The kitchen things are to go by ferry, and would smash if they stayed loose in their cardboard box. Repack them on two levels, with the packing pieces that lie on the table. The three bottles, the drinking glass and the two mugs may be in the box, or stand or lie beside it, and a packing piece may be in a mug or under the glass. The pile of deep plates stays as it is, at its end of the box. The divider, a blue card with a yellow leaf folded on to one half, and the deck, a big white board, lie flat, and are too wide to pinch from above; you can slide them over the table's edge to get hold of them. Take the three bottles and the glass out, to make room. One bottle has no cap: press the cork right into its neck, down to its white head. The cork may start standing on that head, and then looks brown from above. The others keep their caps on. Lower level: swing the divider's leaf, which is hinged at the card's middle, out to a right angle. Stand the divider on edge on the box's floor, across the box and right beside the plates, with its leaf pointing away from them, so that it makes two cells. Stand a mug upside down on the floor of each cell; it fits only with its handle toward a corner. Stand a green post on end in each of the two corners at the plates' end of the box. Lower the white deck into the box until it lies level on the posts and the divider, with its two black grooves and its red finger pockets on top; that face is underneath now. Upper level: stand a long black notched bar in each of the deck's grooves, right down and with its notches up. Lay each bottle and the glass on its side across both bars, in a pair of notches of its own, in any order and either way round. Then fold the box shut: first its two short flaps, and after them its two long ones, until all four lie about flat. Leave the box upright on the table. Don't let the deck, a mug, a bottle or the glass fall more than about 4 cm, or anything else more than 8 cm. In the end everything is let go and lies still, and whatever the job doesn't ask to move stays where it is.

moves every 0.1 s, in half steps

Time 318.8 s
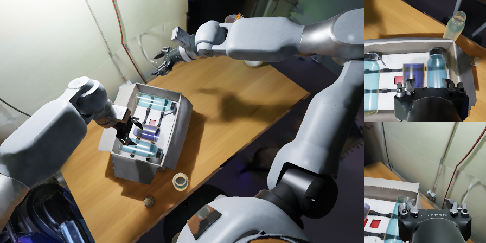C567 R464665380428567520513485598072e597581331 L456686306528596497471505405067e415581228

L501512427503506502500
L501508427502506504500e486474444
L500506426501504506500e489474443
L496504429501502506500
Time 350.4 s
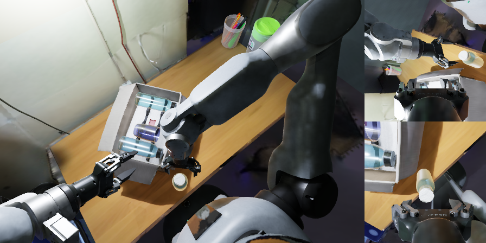C567 R499688270502595470599494488091e568571331 L468636274554564555481573435057e411592144

R507506512472528492500
R505506510470528491500
R505506510470528491500e538534515
R506508513473530490500e537532512
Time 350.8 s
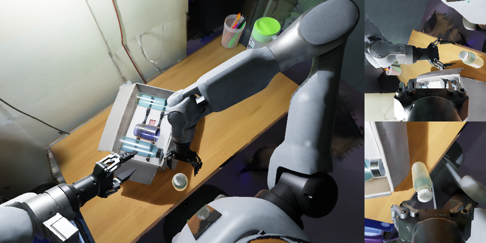C567 R500688272500587450594483471092e577579335 L468636274554564555481573435057e411592144

R507508514475530491500
R507506512472528492500
R508506510470528491500
R507508512473528490500
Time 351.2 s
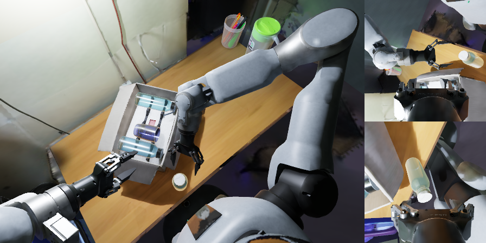C567 R501688273493575435585470457092e585586337 L468636274554564555481573435057e411592144

R507508512473528490500
R507506512473528490500
R507508512473528490500
R506510509471528489500
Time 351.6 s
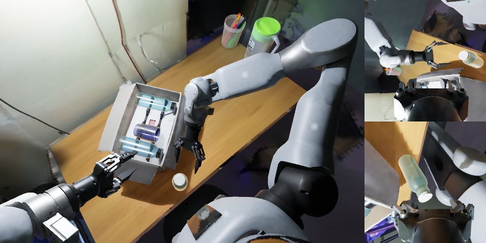C567 R502689275483562423573455448092e592594338 L468636274554564555481573435057e411592144

R509512508473528487500
R510514506474526486500
R508512505473526483500
R508514503474526481500
